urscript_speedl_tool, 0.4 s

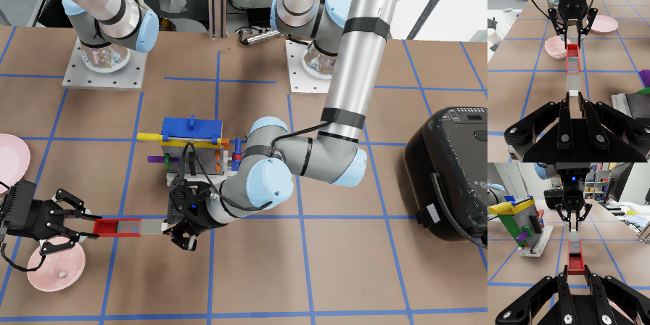R -283 695 201, 82 57 3, 3 0 -100, 37. L -120 695 205, -64 77 -2, -2 1 100, 22. Camera 823, 6 88 47, 100 -7 0

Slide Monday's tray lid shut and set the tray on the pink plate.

speedl(in_tool([0.000, 0.000, 0.000, 0.00, 0.00, 0.00]), a=5) # right
rq_move(255) # right
speedl(in_tool([0.032, 0.001, 0.029, 0.00, 0.00, 0.00]), a=5) # left
rq_move(255) # left
